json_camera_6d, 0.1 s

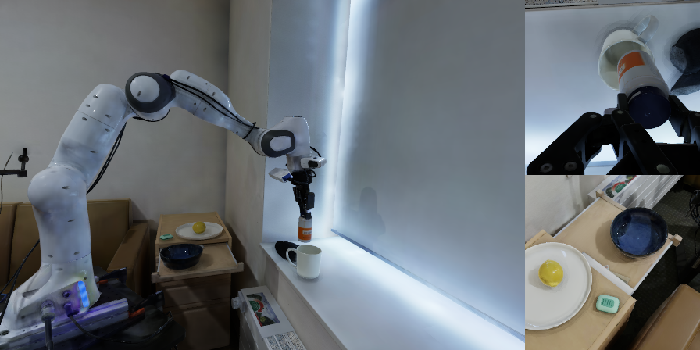R 155 140 934, 14 97 19, -24 -15 96, 44. Camera 568, 2 -99 -13
{"arm": {"position": [0.155, 0.140, 0.934], "rotation": [-0.960, 0.179, -0.214, -0.242, -0.151, 0.958], "gripper": 0.044}}

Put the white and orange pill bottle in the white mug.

{"arm": {"position": [0.172, 0.154, 0.935], "rotation": [-0.959, 0.184, -0.214, -0.242, -0.146, 0.959], "gripper": 0.004}}
